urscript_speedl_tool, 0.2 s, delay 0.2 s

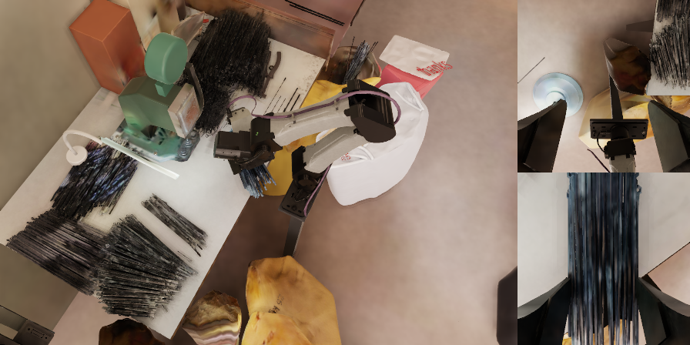R -30 1071 553, -20 84 50, 91 -2 41, 67. L -406 800 23, -42 88 21, 45 0 89, 87. Camera 1121, 0 90 43, 100 0 0

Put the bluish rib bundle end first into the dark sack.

speedl(in_tool([-0.051, -0.016, -0.039, -0.34, -0.02, 0.46]), a=5) # right
rq_move(179) # right
speedl(in_tool([0.000, 0.000, 0.000, 0.00, 0.00, 0.00]), a=5) # left
rq_move(0) # left
